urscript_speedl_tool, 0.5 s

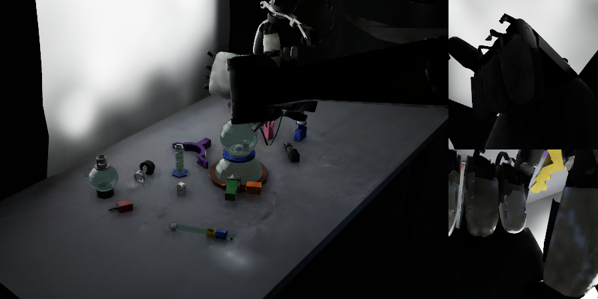R 108 539 1231, -50 48 -72, 6 -81 -59, 16, tips 44 94 67, 45 52 72, 27 74 5, 40 74 -9, 51 73 -27. L 46 498 1198, 20 -25 95, -98 -5 20, 14, tips 36 -92 67, 35 -51 68, 12 -75 5, 24 -76 -10, 38 -77 -26. Camera 737, 0 51 86, 100 0 0

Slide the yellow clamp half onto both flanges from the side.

speedl(in_tool([0.001, 0.000, 0.000, 0.00, 0.01, -0.01]), a=5) # right
rq_move(164) # right
set_thumb([-0.001, 0.006, 0.002]) # right
set_index([0.000, -0.005, 0.002]) # right
set_middle([0.000, 0.000, 0.000]) # right
set_ring([0.000, 0.000, 0.000]) # right
set_little([0.000, 0.000, 0.000]) # right
speedl(in_tool([0.001, 0.000, 0.000, -0.01, 0.00, 0.00]), a=5) # left
rq_move(255) # left
set_thumb([0.000, 0.009, -0.003]) # left
set_index([-0.001, -0.008, -0.003]) # left
set_middle([0.000, 0.000, 0.000]) # left
set_ring([0.000, 0.000, 0.000]) # left
set_little([0.000, 0.000, 0.000]) # left
